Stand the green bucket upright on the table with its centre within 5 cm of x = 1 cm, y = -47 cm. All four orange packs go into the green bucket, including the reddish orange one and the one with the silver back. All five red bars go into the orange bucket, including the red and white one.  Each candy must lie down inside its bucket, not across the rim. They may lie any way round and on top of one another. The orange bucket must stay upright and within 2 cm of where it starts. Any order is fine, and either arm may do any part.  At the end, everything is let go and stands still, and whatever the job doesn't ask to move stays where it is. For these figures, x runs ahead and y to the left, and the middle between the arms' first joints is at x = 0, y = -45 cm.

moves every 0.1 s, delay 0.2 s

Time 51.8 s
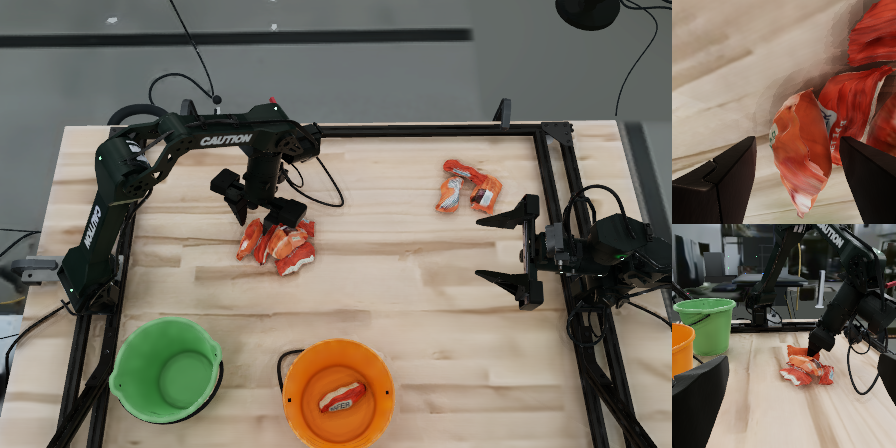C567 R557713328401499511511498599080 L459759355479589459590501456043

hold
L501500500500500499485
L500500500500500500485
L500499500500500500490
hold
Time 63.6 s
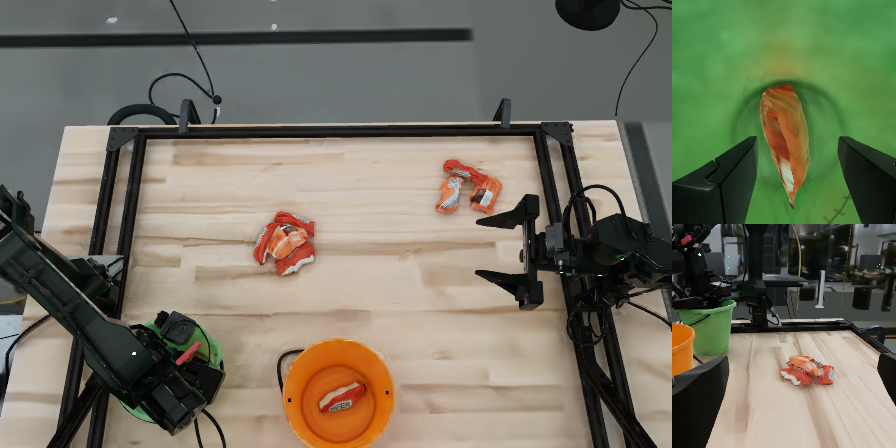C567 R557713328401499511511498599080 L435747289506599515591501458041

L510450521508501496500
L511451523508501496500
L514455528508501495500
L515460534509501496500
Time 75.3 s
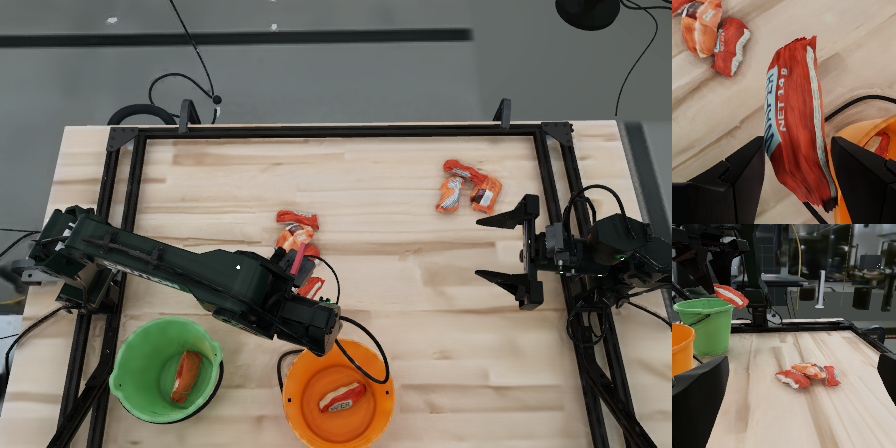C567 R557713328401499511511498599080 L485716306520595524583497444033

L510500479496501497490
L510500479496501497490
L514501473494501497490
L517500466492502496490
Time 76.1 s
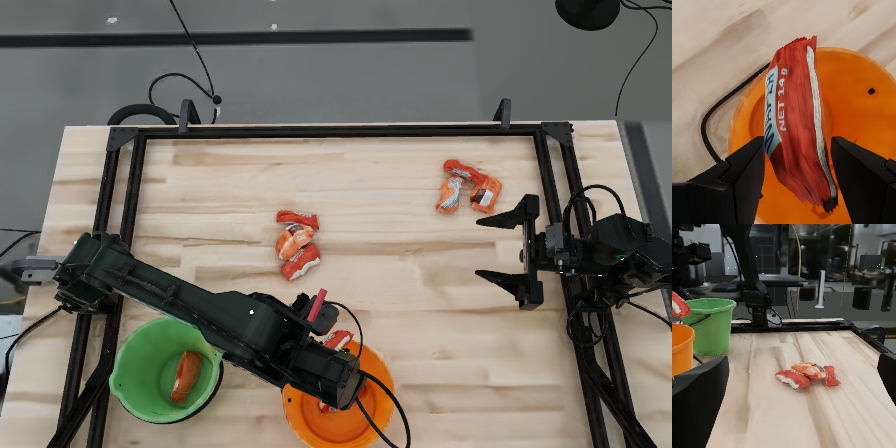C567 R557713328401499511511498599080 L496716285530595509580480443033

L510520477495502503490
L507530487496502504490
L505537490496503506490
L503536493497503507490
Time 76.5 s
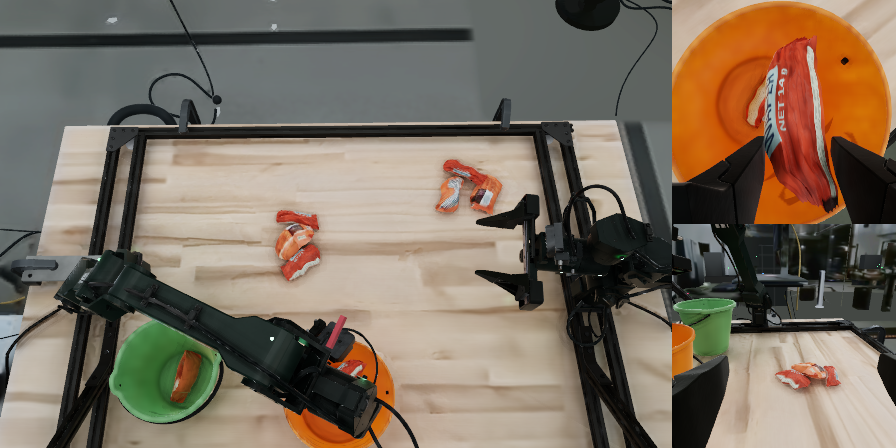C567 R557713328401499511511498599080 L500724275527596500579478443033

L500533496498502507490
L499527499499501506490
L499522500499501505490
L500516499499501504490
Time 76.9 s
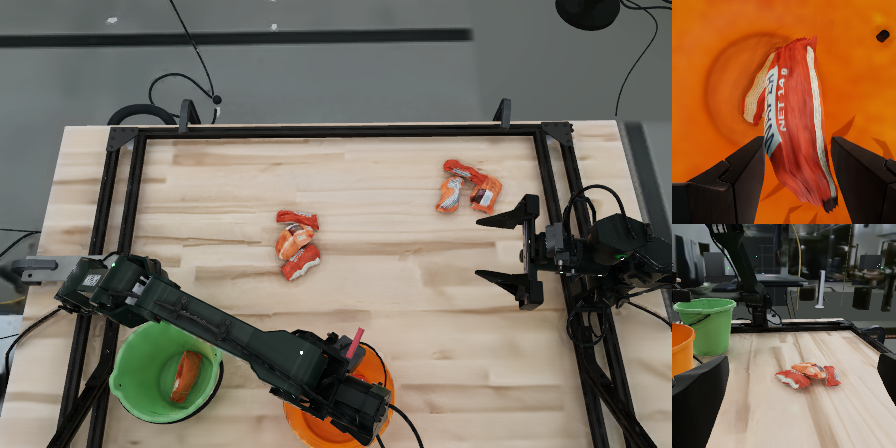C567 R557713328401499511511498599080 L500737273518598496579483441033

L499514499500501505490
L499512499501501506490
L499510500501501506490
L500508500501500505490
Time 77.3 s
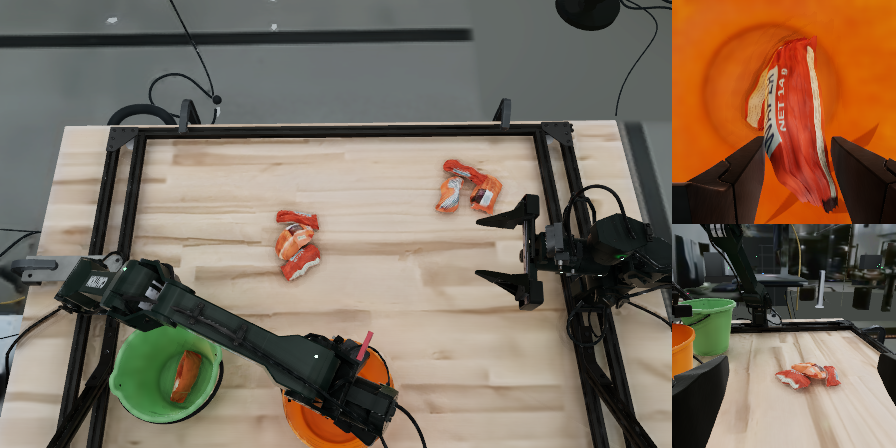C567 R557713328401499511511498599080 L500743273512599496579488440033

L500506500501500504490
L499506499501500503490
L499506500501500503490
L499506500501501503490
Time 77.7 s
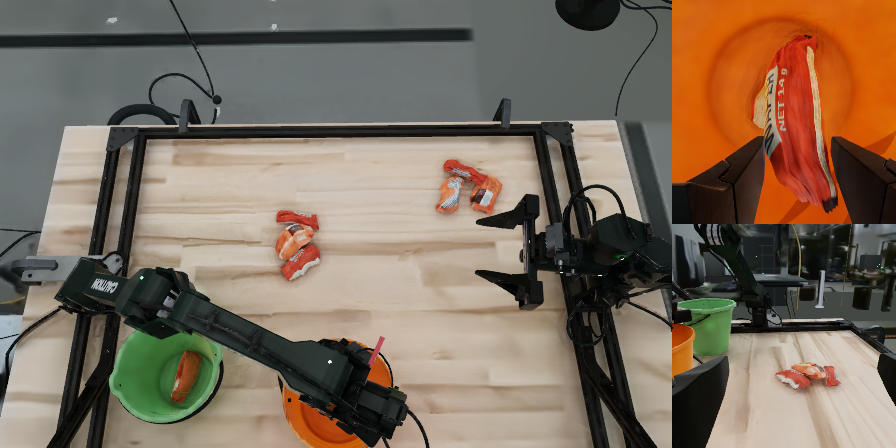C567 R557713328401499511511498599080 L500745273506600497580494440033

L500505500501501503490
L499503500
hold
hold
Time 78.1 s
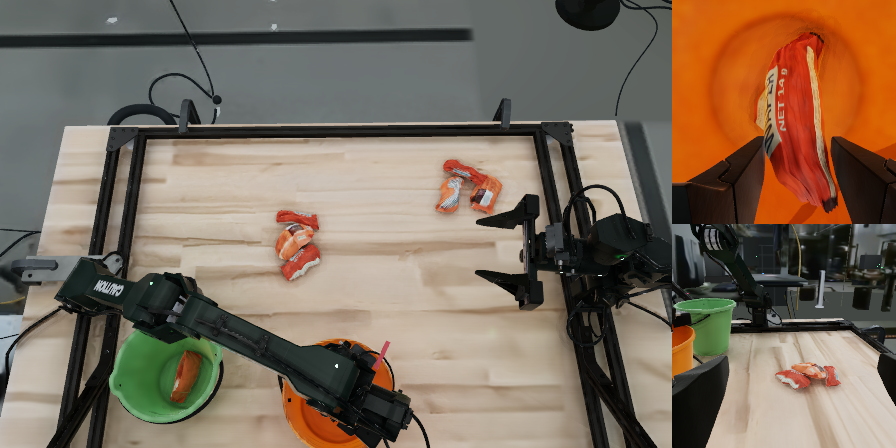C567 R557713328401499511511498599080 L500747273502600499579497439033

hold
hold
L500500500500500500514
L500500500500500500511
L500500499500500500510
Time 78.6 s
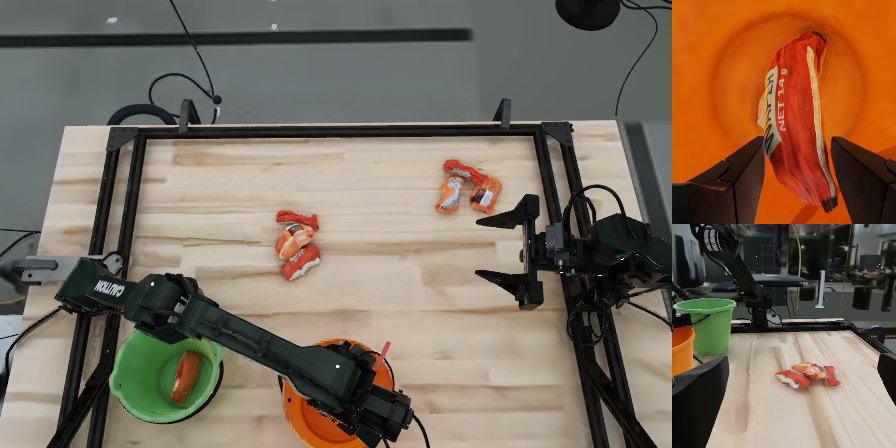C567 R557713328401499511511498599080 L500747273502600499579497439033

hold
hold
hold
L496479511502500496500
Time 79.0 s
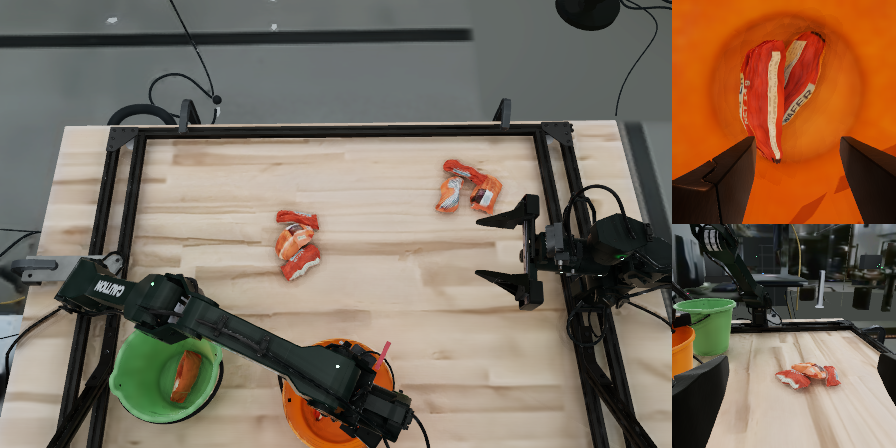C567 R557713328401499511511498599080 L500747273502600499579497439043

L492459522504500491500
L490449529506500490500
L489451531508500492500
L487458536510500493500
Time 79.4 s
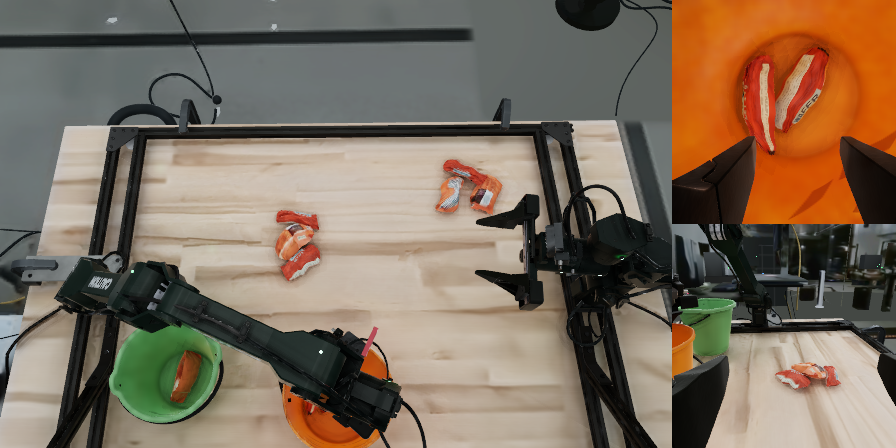C567 R557713328401499511511498599080 L498734280512599503579492439043

L483463542510500494500
L485478541509500496500
L486491537508500498500
L486497535507500500500
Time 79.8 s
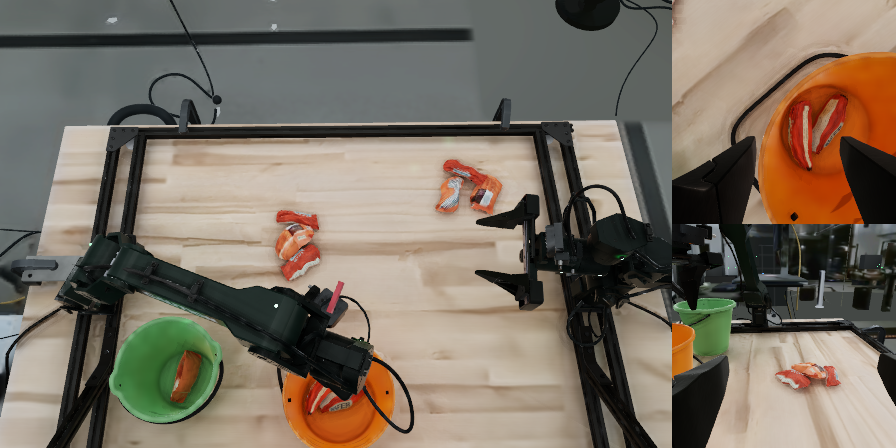C567 R557713328401499511511498599080 L492719296519597515578494438043

L491498522504500500500
L491504521504501498500
L489511526505501496500
L488514533506500496500
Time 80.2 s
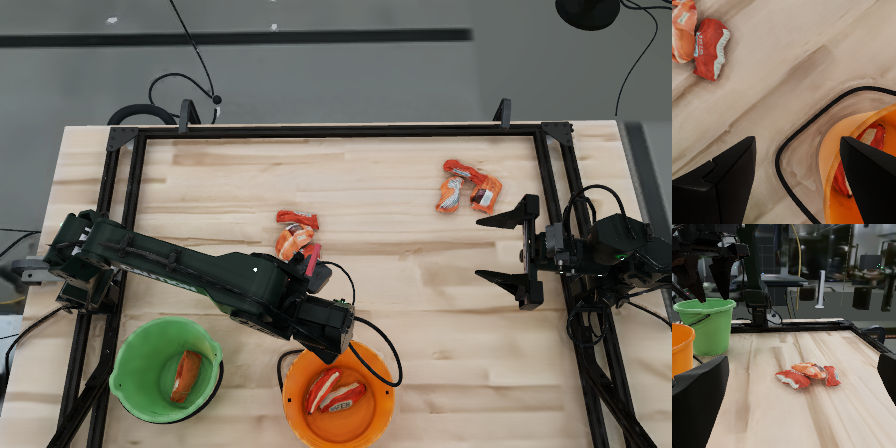C567 R557713328401499511511498599080 L487719306520595522578498437043

L492508521504500498500
L492512519504500498500
L492518522505501496500
L490524528507500496500
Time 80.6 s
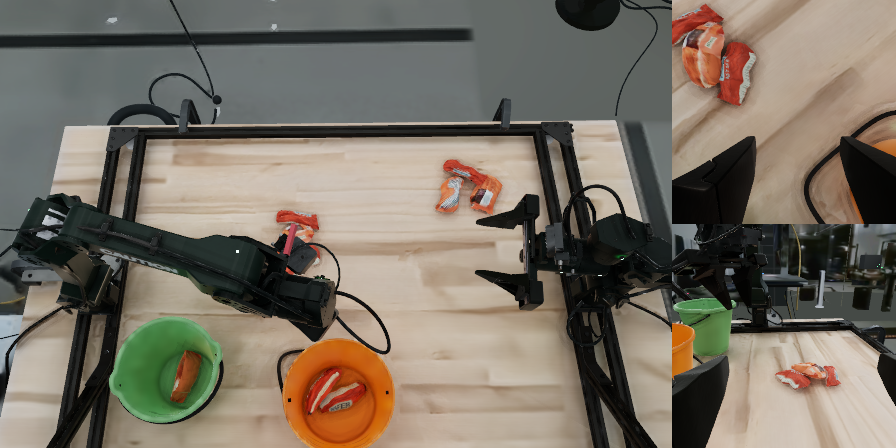C567 R557713328401499511511498599080 L483723316524593528577499436043

L493514518504500497500
L493515517504500497500
L493520520505501496500
L491527525506501496500
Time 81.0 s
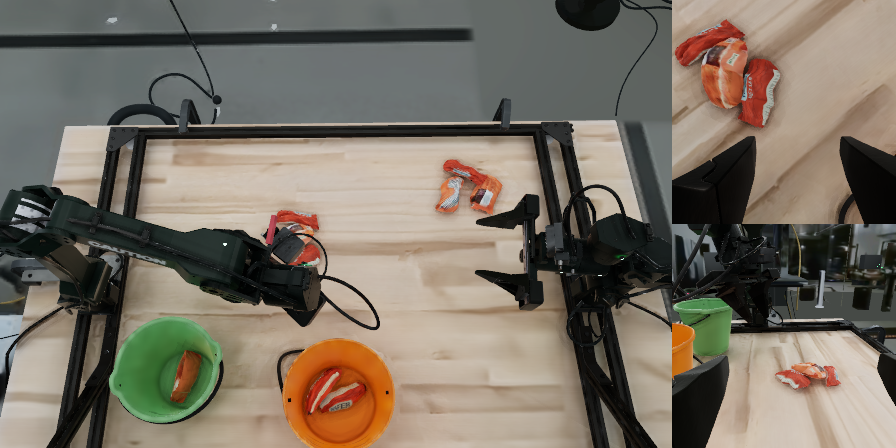C567 R557713328401499511511498599080 L480730325529590533577499436043

L494517516504500497500
L493517516504500497500
L493521520505500496500
L492525523506500496500
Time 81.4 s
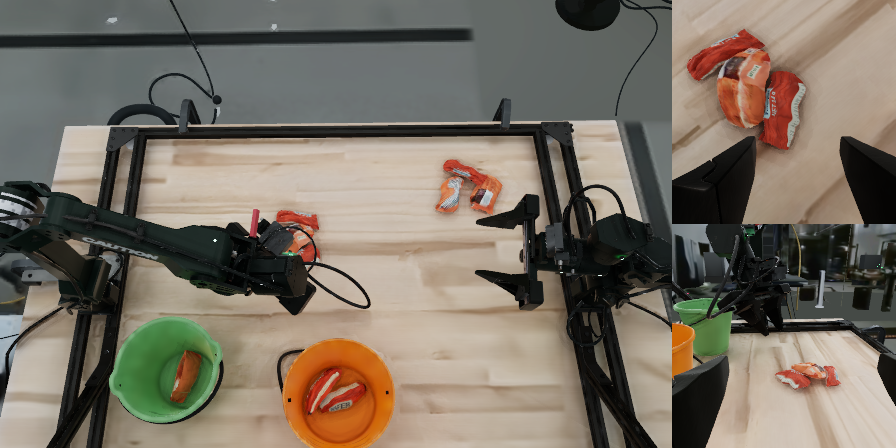C567 R557713328401499511511498599080 L477738332533586539576500435043

L495517515504500497500
L494514513503500498500
L495513513503500498500
L495514512
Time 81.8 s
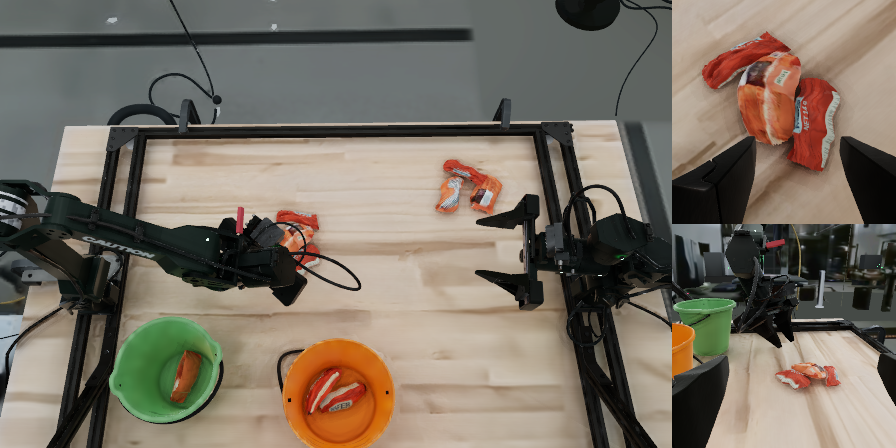C567 R557713328401499511511498599080 L474746339537582544576500435043

L497510509502500499500
L497508508502500499500
L498507506
L498506505501500499500
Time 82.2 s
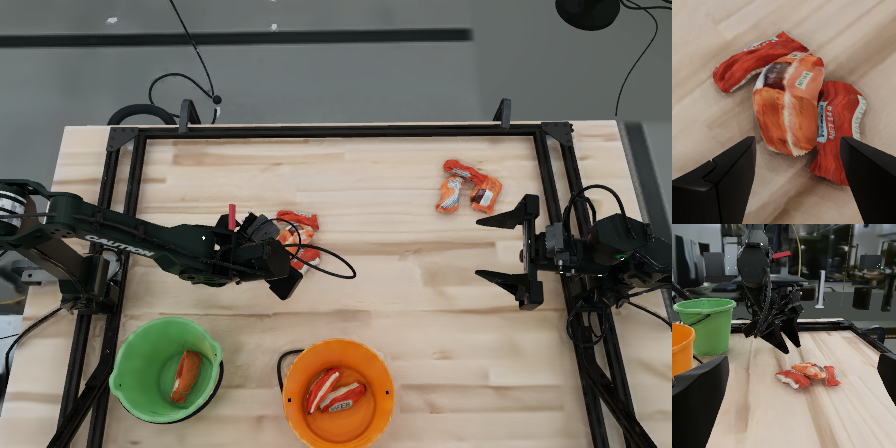C567 R557713328401499511511498599080 L473751344539580546576501435043

L498505504
L498504503
L498503503
L499504503501500500500
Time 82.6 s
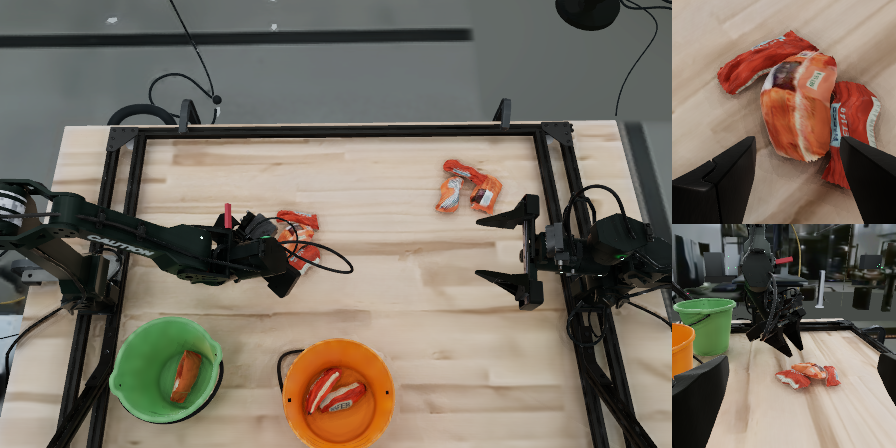C567 R557713328401499511511498599080 L472752345540579547576500435043

L499504503
L499502502
L499502501
hold
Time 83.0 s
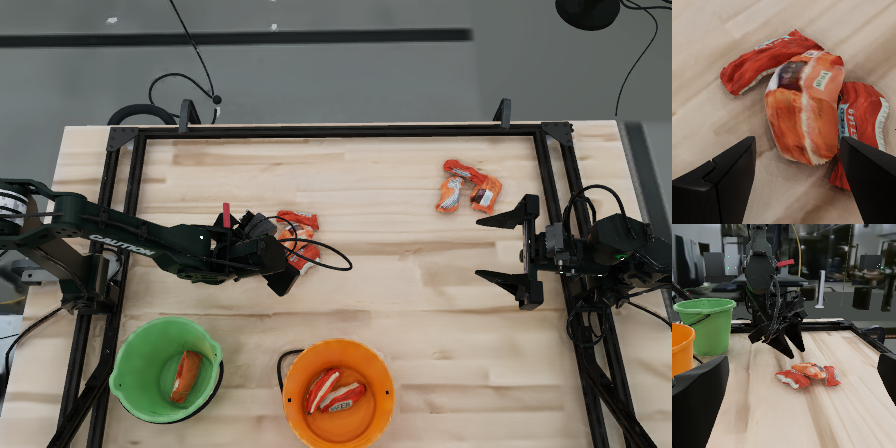C567 R557713328401499511511498599080 L472754347540579547576501435043

hold
hold
hold
L501501501500502500516
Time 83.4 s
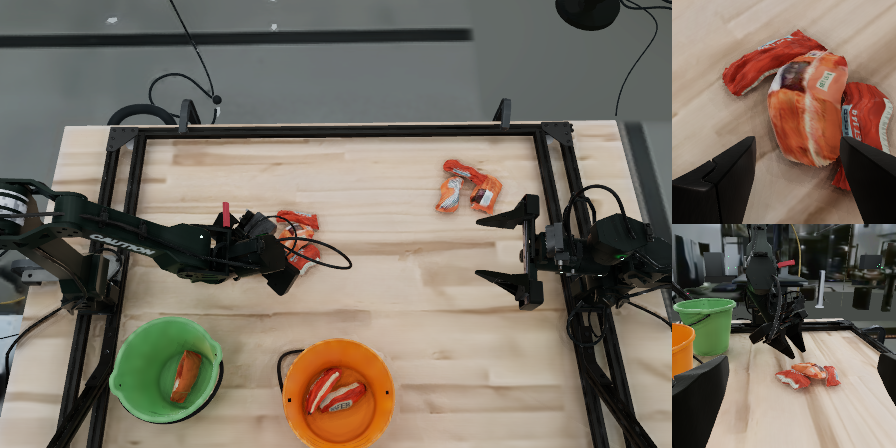C567 R557713328401499511511498599080 L472754347540579548576501435043

L503502501500503499516
L503503503500503500510
L503503502
L503503502500502500500
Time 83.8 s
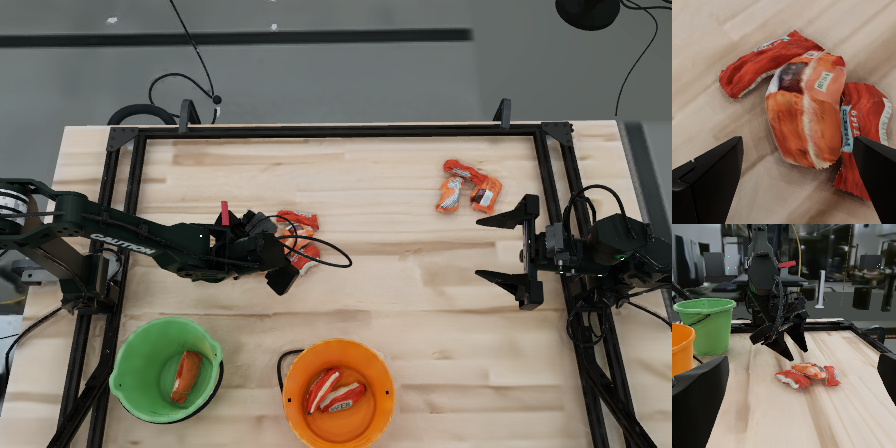C567 R557713328401499511511498599080 L473754347541578546574500433058

L504502502500503499500
L504503503500503500500
L503503502
L503503502500502500500
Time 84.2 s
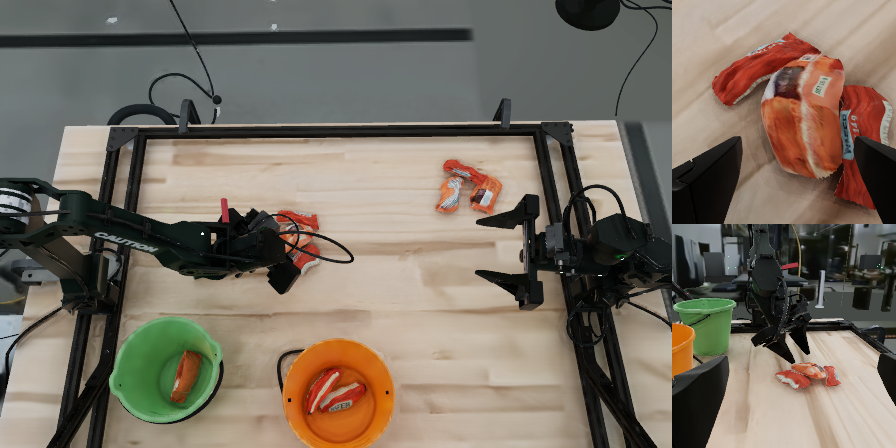C567 R557713328401498511511498599080 L474756348543578545572500430058

L503503502500503500500
L504503503500504500500
L503503502
L503503502
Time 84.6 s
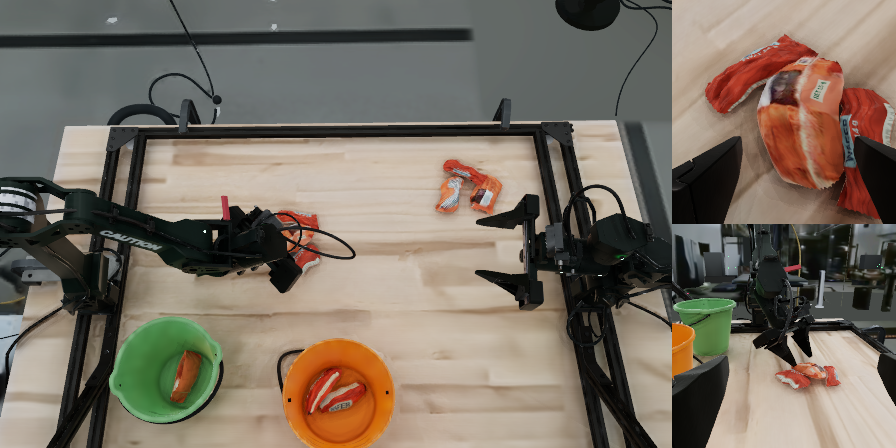C567 R557713328401499511511498599080 L475757349544579543569501428058

L503503502500502500500
L504503503
L503502502
L503503502
